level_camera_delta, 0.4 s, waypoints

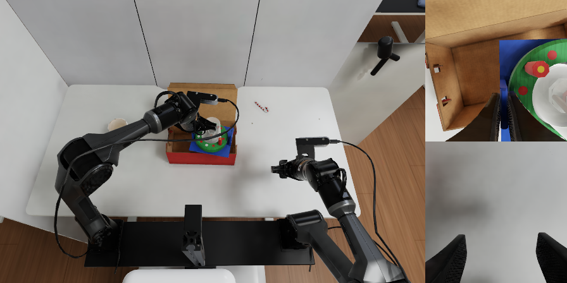R 263 762 318, -1 90 43, 100 0 1, 61. L -57 741 453, 6 95 31, 98 0 -20, 6. Camera 933, 1 88 48, 100 -1 0

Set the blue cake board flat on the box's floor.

R499500501500500499499 L494513517503478500494
